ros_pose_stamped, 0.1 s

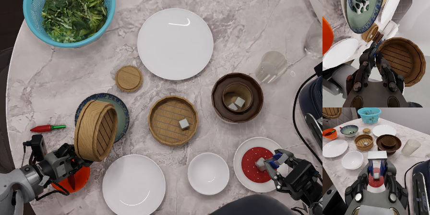R 185 -271 147, 92 25 -31, 27 -96 2, 35. L 420 119 151, 12 -90 -41, 56 -28 78, 5. Camera 225 19 1153, 20 -10 -98, -46 -89 0
right_pose: {position: {x: 0.1845, y: -0.2711, z: 0.1474}, orientation: {x: -0.802, y: -0.117, z: -0.582, w: 0.071}}
right_gripper: {position: 0.0346}
left_pose: {position: {x: 0.4195, y: 0.1189, z: 0.1510}, orientation: {x: 0.792, y: 0.280, z: -0.111, w: 0.532}}
left_gripper: {position: 0.0049}

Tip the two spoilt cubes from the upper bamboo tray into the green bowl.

right_pose: {position: {x: 0.1915, y: -0.2729, z: 0.1902}, orientation: {x: -0.778, y: -0.117, z: -0.611, w: 0.082}}
right_gripper: {position: 0.0217}
left_pose: {position: {x: 0.4196, y: 0.1189, z: 0.1510}, orientation: {x: 0.792, y: 0.280, z: -0.111, w: 0.532}}
left_gripper: {position: 0.0000}
